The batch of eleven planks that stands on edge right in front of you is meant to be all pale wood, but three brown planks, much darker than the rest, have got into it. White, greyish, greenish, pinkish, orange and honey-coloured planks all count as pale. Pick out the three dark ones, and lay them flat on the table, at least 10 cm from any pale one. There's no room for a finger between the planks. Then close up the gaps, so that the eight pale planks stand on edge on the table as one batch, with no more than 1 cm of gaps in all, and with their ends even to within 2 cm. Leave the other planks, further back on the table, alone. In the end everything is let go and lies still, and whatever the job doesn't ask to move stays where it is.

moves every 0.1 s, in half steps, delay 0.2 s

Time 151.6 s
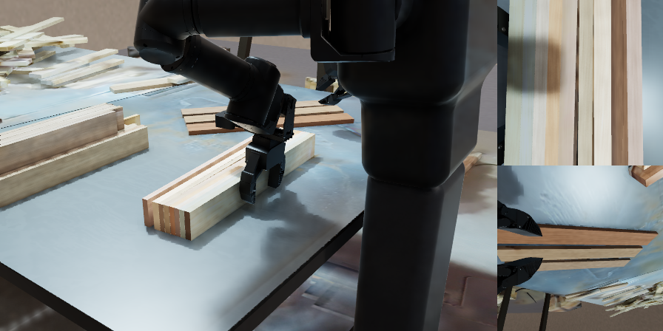C523 R549610632448560561486424563035e639512592 L501641518493600504555500584095e463532458

R498480496 L462498521
R501480496 L461498523
R501480496 L476494511
R499480497 L493488500502496504500
R498480496 L509484494
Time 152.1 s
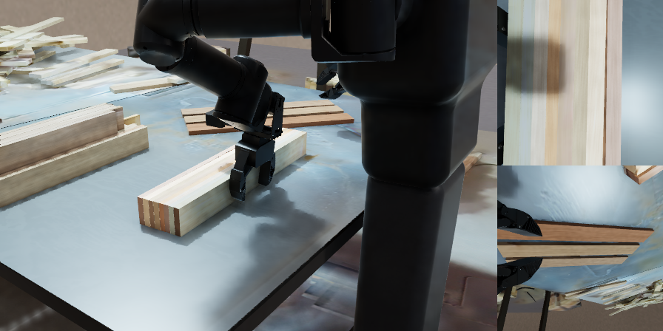C523 R549605631448560561486424563035e639507592 L496641521493600505554500584095e463533457

R499480497 L515484491e495506485
R501480496 L517482489e497506483
R501480496 L517480489
R501482496 L514476493
R501482496 L509474494
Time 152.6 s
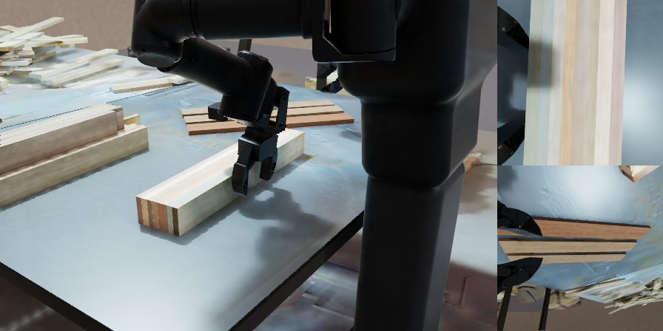C523 R549601630448560561486424563035e639503590 L498636519491599505553501585095e462532455

R501482496 L508474495
R499480494 L508472495
R499480494 L508472495
R499480497 L506474494
R499480497 L506474494e495498485
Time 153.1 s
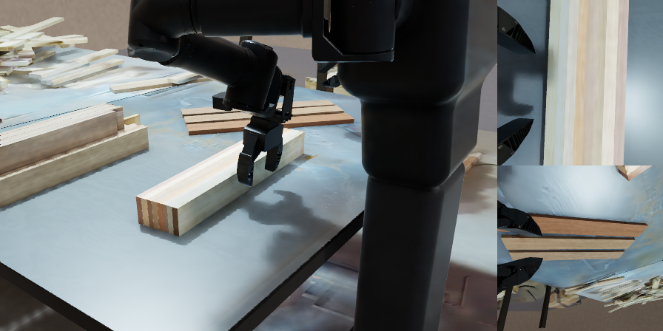C523 R549596630448560561486424563035e639498589 L501629518491599505553500585095e461530453

R501482496 L508472495e495500485
R499482494 L510474495
R501482496 L510476495
R499488497 L505484496
R499494497 L501494498
